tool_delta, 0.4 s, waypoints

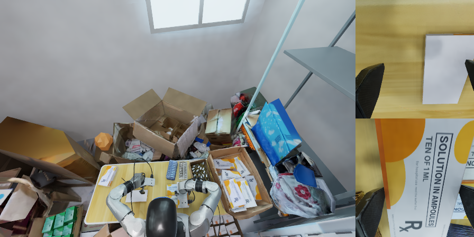R 3 1073 254, -1 100 -1, -100 -1 -7, 76. L -275 1062 303, 0 100 -2, 3 -2 -100, 81. Camera 1125, -2 74 67, 100 3 0

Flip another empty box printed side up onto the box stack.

R503499514500500498490 L487515508496500500502
